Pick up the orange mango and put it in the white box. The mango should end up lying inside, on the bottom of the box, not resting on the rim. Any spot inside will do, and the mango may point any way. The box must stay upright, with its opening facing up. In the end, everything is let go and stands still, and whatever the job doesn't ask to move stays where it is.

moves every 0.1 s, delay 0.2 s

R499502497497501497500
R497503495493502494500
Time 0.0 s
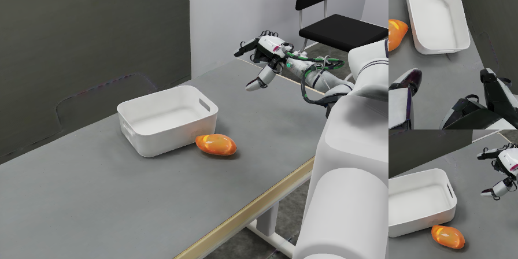C534 R536655554433570524475447581095e630651468

R494502492489502491500
R493502490488503489500
R493502488487504488500
R493501487487504489500
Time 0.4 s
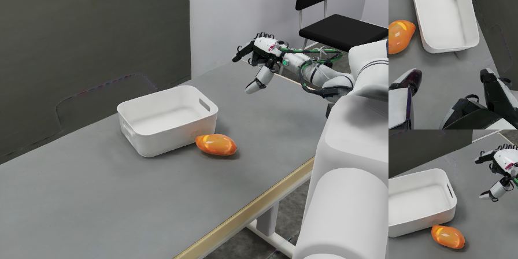C534 R535658551444581516471463588095e623655468

R492500486487503489500
R491502486488503488500
R490503485489503487500
R489504482489503486500
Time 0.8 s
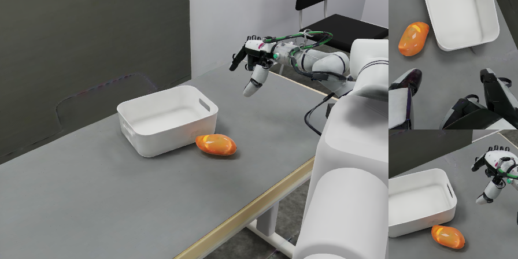C534 R533660546460592503472485595095e607659475

R488504481490504486500e455488532
R488504480490504486500
R487507477492505487500
R492510480495507484500e498449560
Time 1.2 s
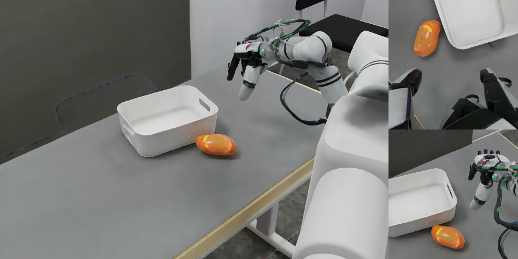C534 R528662539477597489478505597095e594653490

R497515481499507483500
R494514481501508486500
R492515480504510489500e463465518
R492515480506511491500
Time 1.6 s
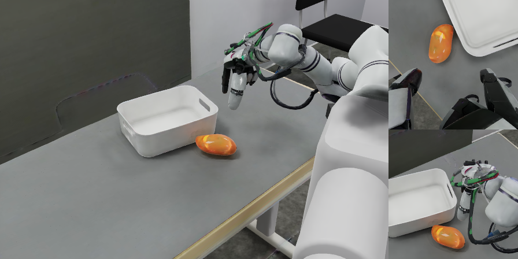C534 R524667530492599485492514599095e586638506

R493515482508511493500
R492515483508511497500
R497509491506506497500
R498508492506506498500e465442506
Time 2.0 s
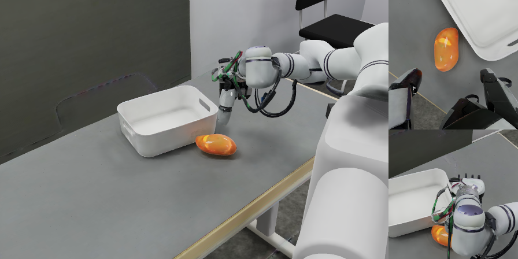C534 R520673522496600494509506599095e571627508

R496509491507508500500e458438502
R500503503512509498500e460451493
R500500508511508499500
R496501503507504500500
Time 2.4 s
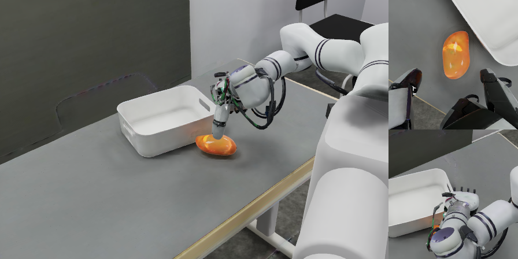C534 R518678517496600498518502598095e560618507

R497505498504503500500
R497506497503504501500
R497505497503504501500
R498505497503504500500
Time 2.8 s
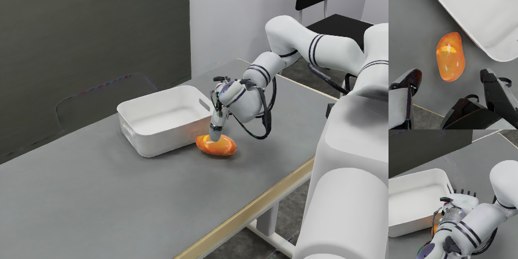C534 R517680517496600506524496597095e552613502

R498503498502502500500
hold
Re497494499
Re497494499
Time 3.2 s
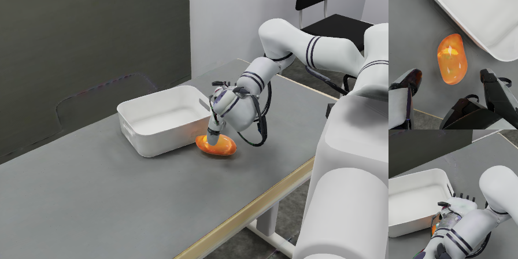C534 R517681516496600508528493596095e548612499

R498499501
hold
hold
hold
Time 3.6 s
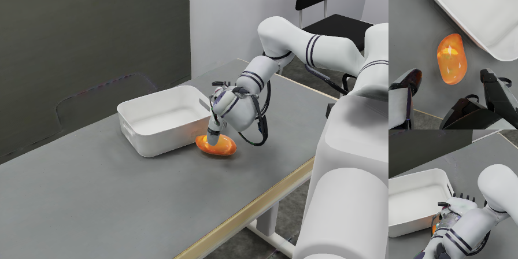C534 R516681516496600508527493596095e548612499

R499514502
R500525503
R503525501
R502520501
R500517501e495501494
R501516501e494499493
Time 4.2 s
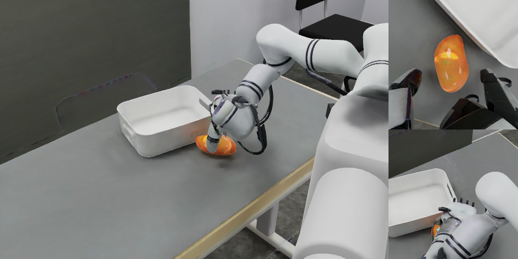C534 R516689517495600508527493596095e548616498

R499511502
R500509502
R501509500
R501508500
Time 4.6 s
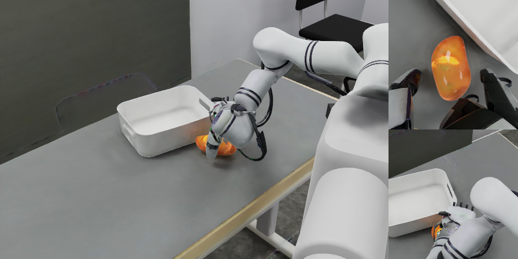C534 R516695517495600508527493596095e547617496

R501508500e495498495
R501508501e494497495
R499505502
R499503500500500501460
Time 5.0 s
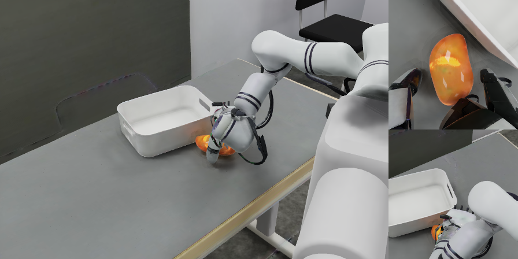C534 R517698517496600508528493596095e546617495

R500502498500500501460
R500502498500499500460
R500502498500499500460
R500502499499500500460
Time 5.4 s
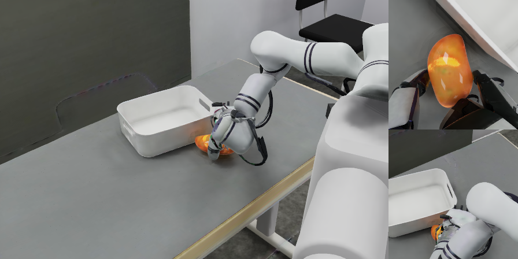C534 R516698518494599509528492596063e545617494

R501502499499500499460
R501502499499500499460
R501502498
R501502498
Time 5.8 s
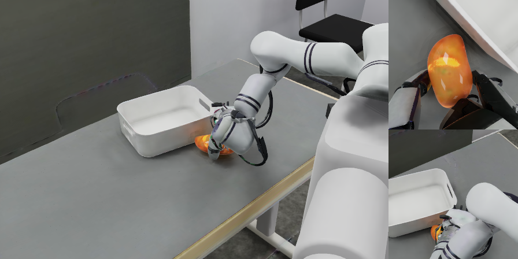C534 R516698518495599509527492596062e545617494

R501502498
R501502498
R501502498
R501501498
R501501498
R501501499
R501501499
R501501499
R501501499
R500501499
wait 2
R501492497500499500490
R502483495500498501490
R498466497501496502490
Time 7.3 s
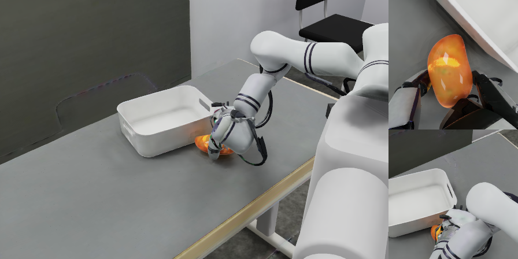C534 R517698517496600508527494596062e546615495

R495455499502494502490
R485448506502492502490e501456509
R478446513502491502490e503451509
R471456521503492504490
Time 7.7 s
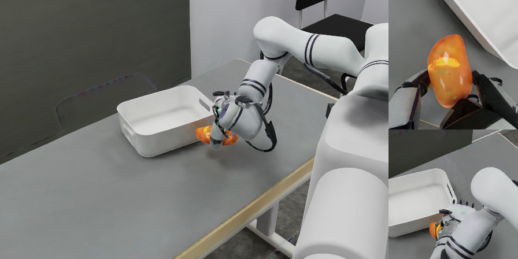C534 R515681516495600507518494598062e547604498

R472470523502494503490
R474478523501495502490
R482483518502498503490
R482489519502499502490
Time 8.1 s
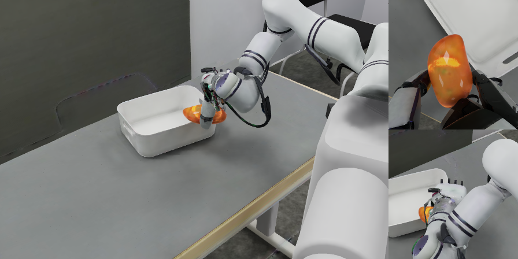C534 R505671522493600507508494599062e549594501

R477492524501497500490
R470489529502497502490
R482491521
R482496521501499501490
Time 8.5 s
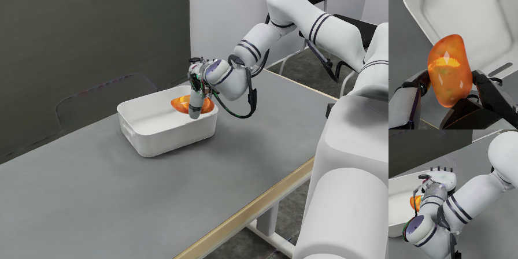C534 R497669529492599507504493600062e550592502

R478499524501497500490
R476498526
R482499520501499501490
R485500517501499500490
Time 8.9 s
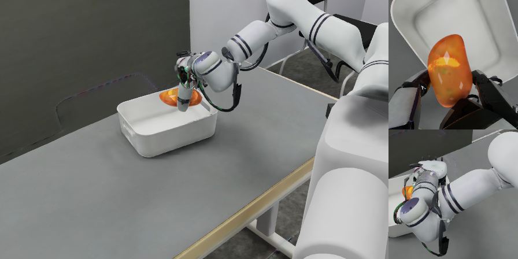C534 R488669537492599506500494600062e549593501

R488501516501499500490
R490501513
R493500512502499500490
R494500510
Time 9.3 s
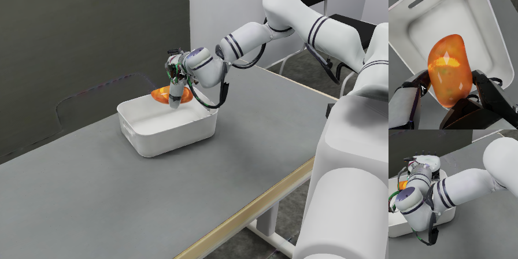C534 R484670541492600505498494600062e548595501

R495499509
R495499508
R495499508501500500490e500507501
R495500508e501507501
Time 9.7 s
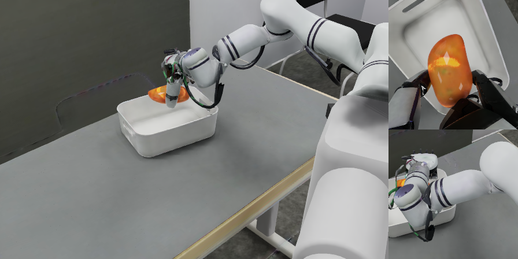C534 R481671544493600506497494600062e547596500

R497499506
R500498505
R500497503
R500497503
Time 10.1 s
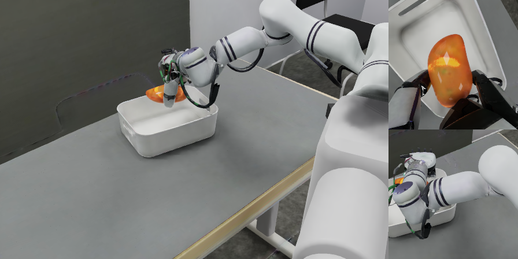C534 R480672545493600506497494600062e547598500

R500497503
R500497503
R500498503
R501498503
R501498502
R500498502
R500497502
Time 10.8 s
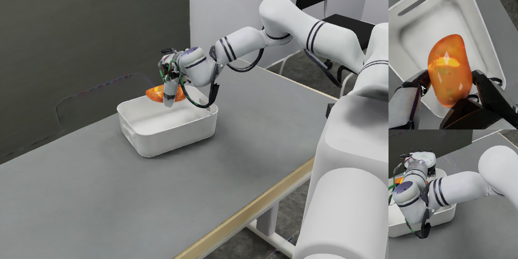C534 R480672545493600506496494600062e547599500

R500497502
R500498502
R500498502
R500498502
R500511503501500501490
R500525505
R502537503501500499490
R502534502
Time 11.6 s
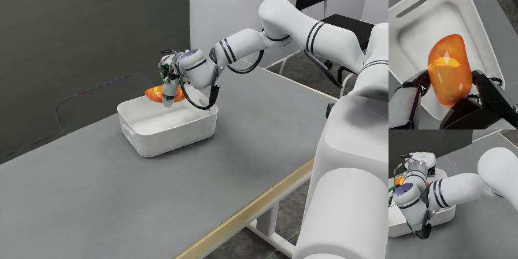C534 R479676546491599506497493600062e546602499

R501529502
R501518503
R501513503
R500512502
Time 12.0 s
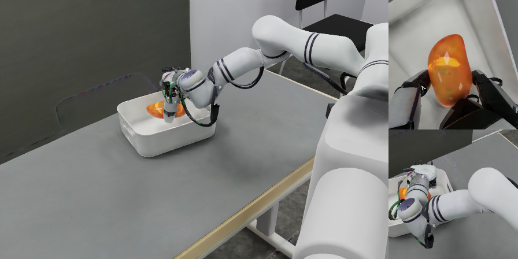C534 R480688546492599507497493600062e545610496

R501513501
R501510502
R501507503
R500506502
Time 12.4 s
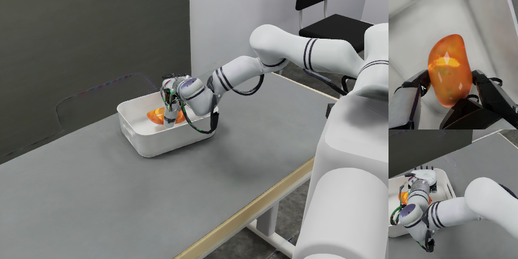C534 R480693546492599507497493600062e544614494

R500506501
R500506501
R500506502
R500503502
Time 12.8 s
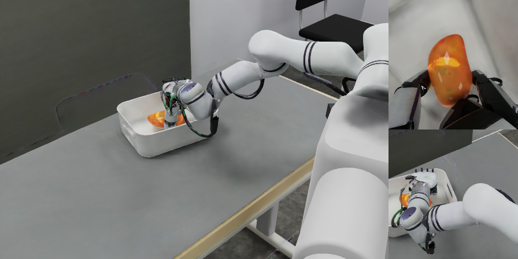C534 R480696546492599507497493600062e544616493

R500500502
R500499502
R500499502
R500499502
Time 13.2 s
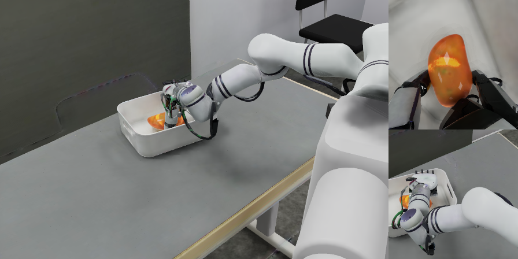C534 R480697546492599507497493600062e544617492

R500498502
R500498501
hold
R500498502
R500498502
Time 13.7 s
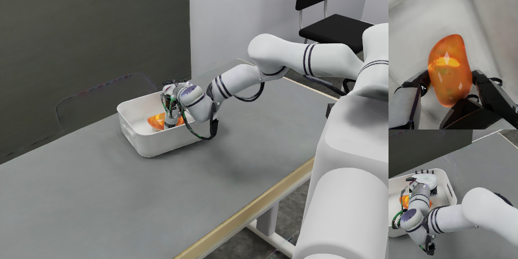C534 R480697546492599507497493600062e544617492

R500498502
R500498502
R500498502
R500498502501500500537
R500499501501500500537
R500499501501500500528
R500499500500500500518
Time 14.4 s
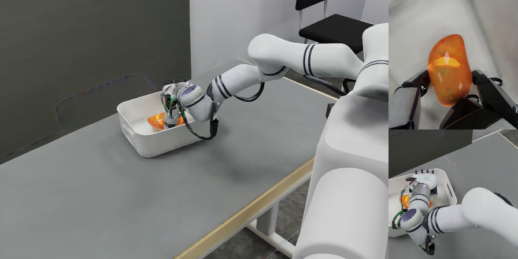C534 R480697547492599508497492600075e544617492

R501500500500500500511
R501500501500500500507
R501500501500500501505
R500500501500500500505
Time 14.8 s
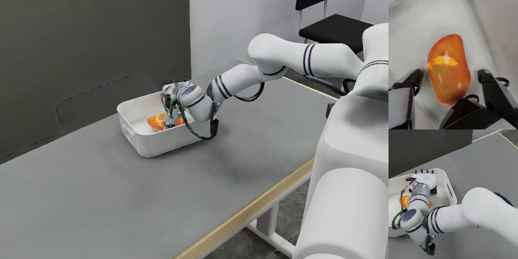C534 R480697546492599508496492600088e544617492

hold
hold
R500484499
R501467499
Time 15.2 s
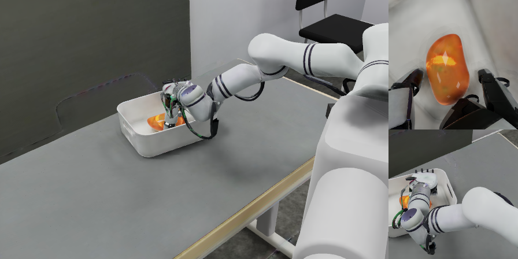C534 R479696547492599508496492600089e544615493

R499450501
R499445500
R498446499
R499449500e511474512
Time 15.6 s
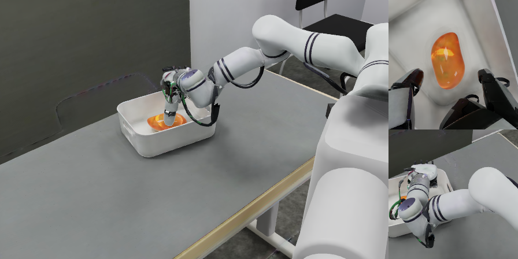C534 R480678547493599508496492600089e546604498

R499470500e508488508
R499489499
R500501498
hold
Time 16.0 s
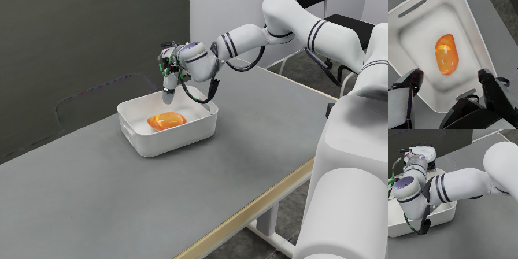C534 R480667547492599508496492600089e548598501

hold
hold
hold
hold
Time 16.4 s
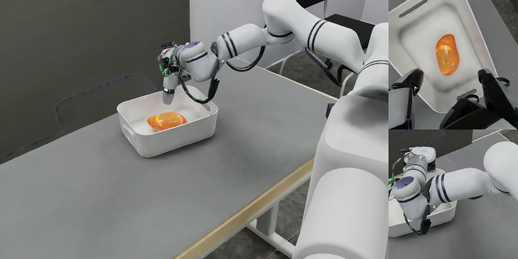C534 R480667547492599508496492600089e549598501

hold
hold
hold
hold
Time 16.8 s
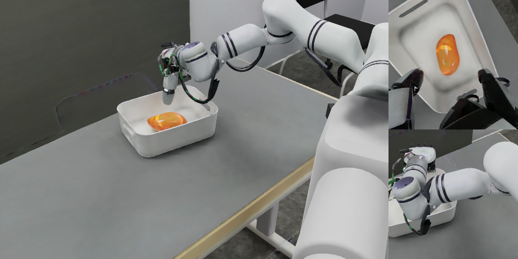C534 R480667547492599508496492600089e548598501

hold
hold
hold
hold
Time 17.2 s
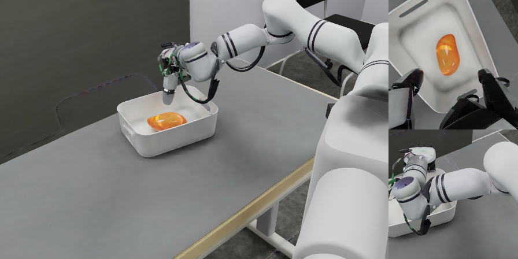C534 R480667547492599508496492600089e548598501

done
